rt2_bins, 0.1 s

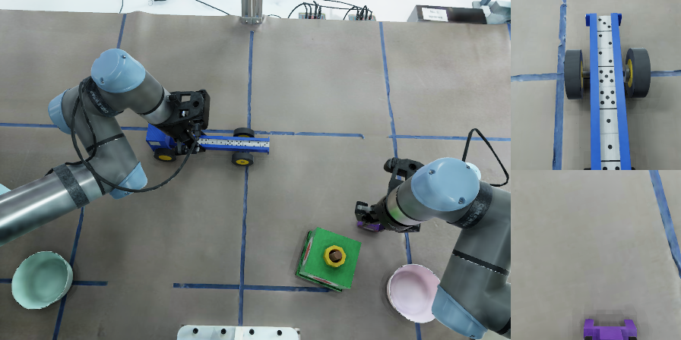R 350 -303 47, 0 0 -100, -28 -96 0, 35. L 549 115 42, 0 -34 -94, -100 1 -1, 33. Camera 195 -22 807, 35 0 -94, 2 -100 1

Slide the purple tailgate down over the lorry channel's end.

0 128 128 127 128 128 128 156 128 128 128 128 128 128 255
